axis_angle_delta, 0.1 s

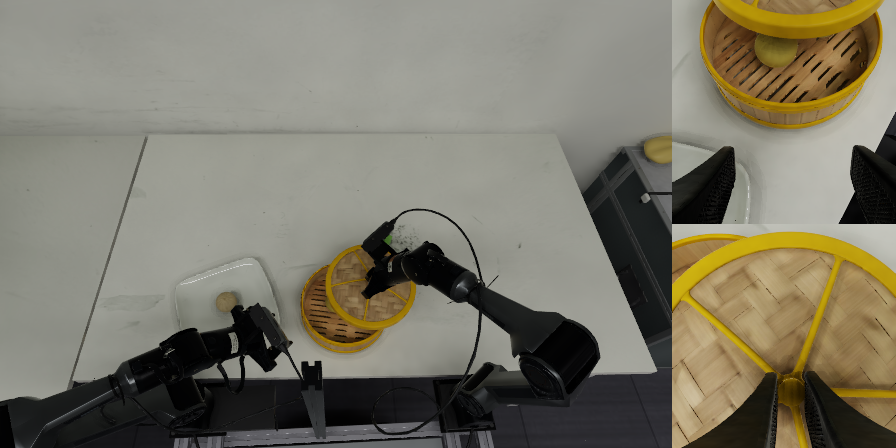R 246 -95 143, 29 31 -90, 71 -70 -1, 14. L 120 118 147, 38 -57 -73, -84 -55 -1, 65. Camera -146 12 987, 54 -2 -84, -2 -100 1

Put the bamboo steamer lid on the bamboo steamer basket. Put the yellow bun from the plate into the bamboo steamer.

right position: -1.4 4.1 0.1; rotation: 0.10 -0.23 0.97 4.9; gripper: 0.0
left position: 0.0 0.0 0.0; rotation: -0.93 0.34 -0.11 0.1; gripper: 6.6
